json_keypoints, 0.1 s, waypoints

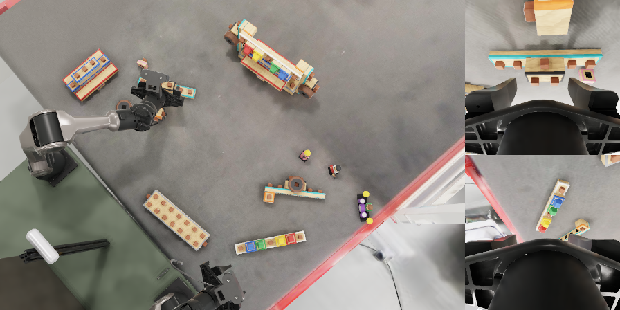R 197 -348 213, 55 -12 -83, 23 97 1, 71. L 429 232 68, 54 35 -76, -55 84 0, 81. Camera 304 -226 1498, 10 10 -99, 74 -68 0
{"right": {"points": [130.8, -333.5, 312.3, 186.3, -392.3, 212.5, 207.5, -303.4, 213.8]}, "left": {"points": [363.8, 189.4, 159.2, 401.2, 273.8, 67.5, 456.3, 189.6, 67.7]}}

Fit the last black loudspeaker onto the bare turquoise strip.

{"right": {"points": [131.0, -333.0, 312.0, 186.7, -391.9, 212.3, 207.5, -302.4, 213.3]}, "left": {"points": [368.7, 193.5, 143.8, 403.1, 279.1, 51.9, 460.7, 195.5, 51.6]}}
